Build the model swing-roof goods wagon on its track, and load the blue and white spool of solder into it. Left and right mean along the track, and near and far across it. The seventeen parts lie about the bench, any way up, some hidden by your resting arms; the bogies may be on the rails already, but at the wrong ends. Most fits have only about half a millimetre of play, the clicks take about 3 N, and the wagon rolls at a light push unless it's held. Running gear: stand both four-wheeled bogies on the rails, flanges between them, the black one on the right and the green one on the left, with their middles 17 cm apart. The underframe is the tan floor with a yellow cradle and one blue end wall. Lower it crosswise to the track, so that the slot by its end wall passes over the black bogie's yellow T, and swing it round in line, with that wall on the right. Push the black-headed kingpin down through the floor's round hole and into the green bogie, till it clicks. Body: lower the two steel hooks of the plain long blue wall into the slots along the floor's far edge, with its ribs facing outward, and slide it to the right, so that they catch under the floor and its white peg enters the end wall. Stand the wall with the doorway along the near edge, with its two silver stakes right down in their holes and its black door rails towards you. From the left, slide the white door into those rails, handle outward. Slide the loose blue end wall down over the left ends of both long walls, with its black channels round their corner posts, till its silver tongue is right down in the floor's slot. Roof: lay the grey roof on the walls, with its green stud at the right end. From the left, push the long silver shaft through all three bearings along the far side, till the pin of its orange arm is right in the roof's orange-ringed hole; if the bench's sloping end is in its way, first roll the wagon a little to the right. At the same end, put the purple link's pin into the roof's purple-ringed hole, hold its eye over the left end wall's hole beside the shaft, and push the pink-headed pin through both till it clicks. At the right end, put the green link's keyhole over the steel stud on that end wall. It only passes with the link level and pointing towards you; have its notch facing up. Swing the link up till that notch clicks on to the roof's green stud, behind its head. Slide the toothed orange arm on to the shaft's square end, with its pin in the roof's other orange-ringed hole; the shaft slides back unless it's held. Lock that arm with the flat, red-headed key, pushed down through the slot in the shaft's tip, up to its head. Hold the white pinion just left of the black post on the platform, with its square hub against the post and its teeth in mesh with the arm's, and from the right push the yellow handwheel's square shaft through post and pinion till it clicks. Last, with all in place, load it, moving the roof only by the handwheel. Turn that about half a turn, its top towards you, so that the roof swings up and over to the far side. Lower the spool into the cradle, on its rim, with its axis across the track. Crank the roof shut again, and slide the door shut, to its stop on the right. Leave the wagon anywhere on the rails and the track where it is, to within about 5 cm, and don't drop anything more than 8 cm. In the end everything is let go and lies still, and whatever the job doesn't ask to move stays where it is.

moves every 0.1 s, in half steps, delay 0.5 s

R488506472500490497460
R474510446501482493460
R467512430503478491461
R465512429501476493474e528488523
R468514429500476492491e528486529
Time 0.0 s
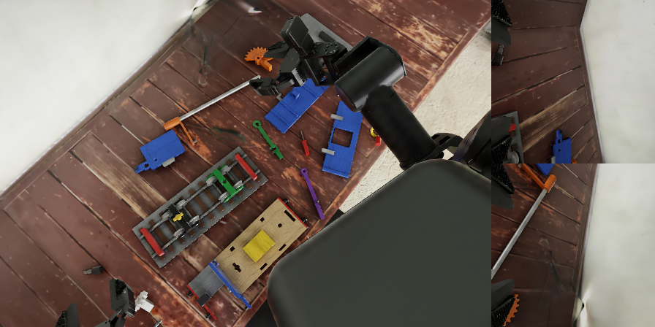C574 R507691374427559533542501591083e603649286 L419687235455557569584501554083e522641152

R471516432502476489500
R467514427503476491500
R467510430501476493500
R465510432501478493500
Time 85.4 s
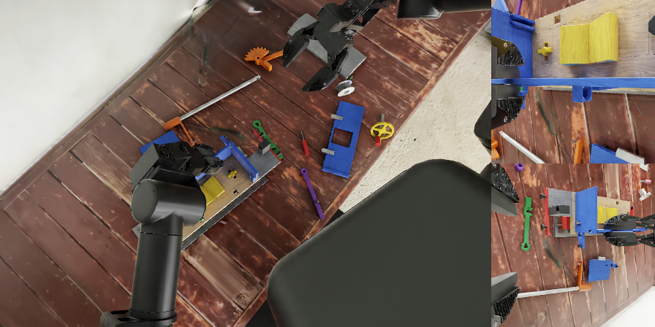C574 R532681359442574466441491580070e624584339 L484704315541585534436500577006e470638210

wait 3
L501500501500500500518
L500502500500500500518
L500500500500500500515
L497502497500500500507
hold
L497502497
L498502496
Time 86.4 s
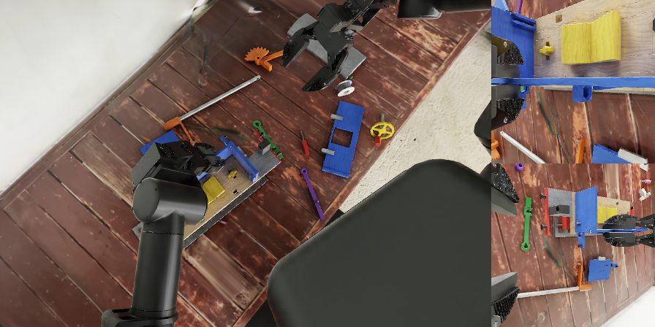C574 R532681359442574466441491580070e624584339 L485704315541585535436500577017e470638210

L498502496
hold
hold
hold
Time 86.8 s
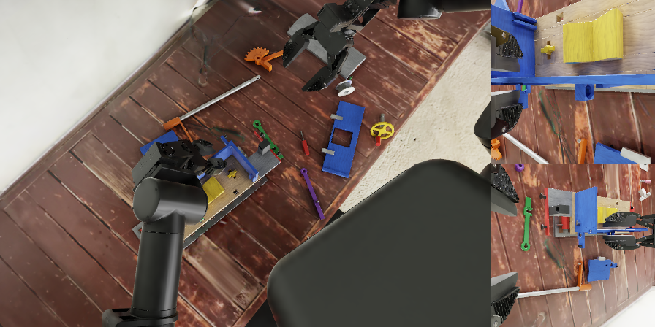C574 R532681359442574466441491580070e624584339 L485704315541584535436499577023e470638210

hold
hold
R518524492504494496474 L493480493
R536548482510486490474 L484460488
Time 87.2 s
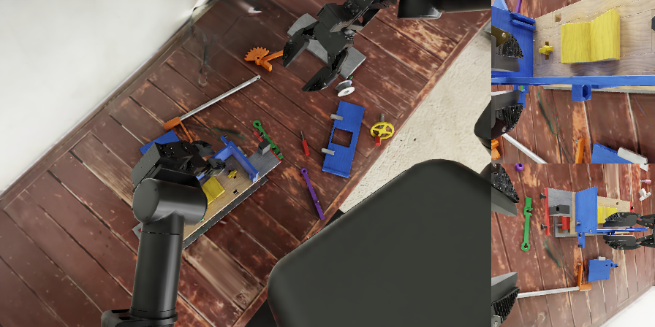C574 R532681359442574466441491580070e624584339 L484704315541585535436499577023e470638209

R545560476510484487479 L476450488
R525534482504492493491 L483466495
R526534484505490494500 L476478491506506508540
R539546482510486493500 L467480483509512514540
R549556474510484490500 L455480477512512517537
R531534482504490493500 L473486488507508510520
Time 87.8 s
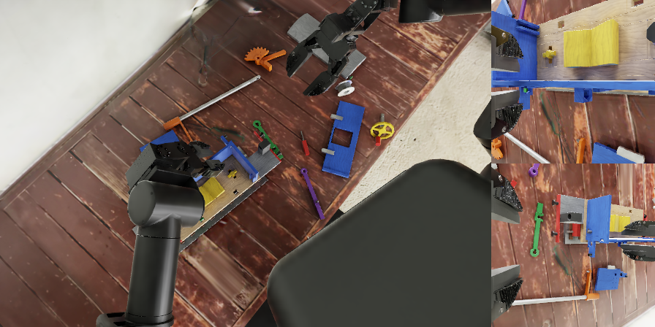C574 R537688357449579466434490575046e624585339 L482698312541585534436500577023e468637207

R531530482504490493500 L471494487506508511509
R543540480508486491500 L466494484512514517500
R552548474508484491500 L454496482513514518500e487496461
R553544476508484491500 L454496479513516521500e489494459
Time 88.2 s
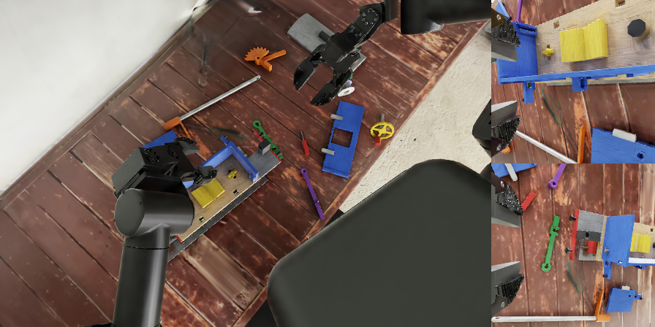C574 R545697354457584467427489568045e624586338 L476694309537585537441491580061e464635202

R556544478508484488500 L454494476515518522500
R543532480505488491500 L461496480512514517500
R545530482504488493500 L456496480513514518500
R555534483507484493500 L447494475516520524500
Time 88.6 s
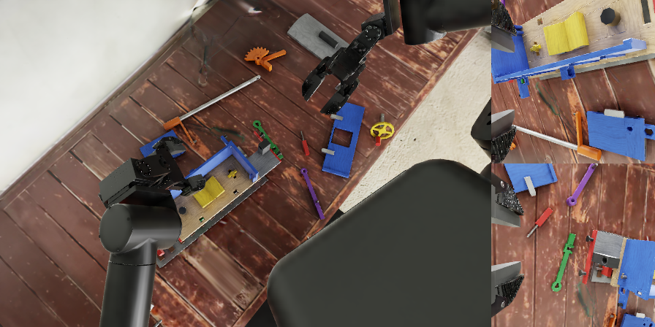C574 R552704350464588468421490560045e624586338 L469692306532586540450479584070e460633196

R560536483507484490500 L435494467518522528500
R557530483507486490500 L437492468518522528500
R549526486505488491500 L437494468516520526500
R546522486504490493500 L437494468516522526500e489478459
